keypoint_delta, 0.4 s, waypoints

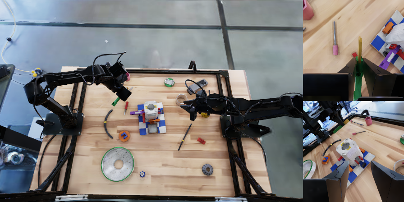R 173 846 374, -83 45 32, 51 42 75, 33. L -155 904 473, 35 94 8, 69 -20 -69, 10. Camera 1024, 1 91 42, 100 -1 0

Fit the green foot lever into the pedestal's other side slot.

R462527489503446563514478540 L577474486535472547543477520
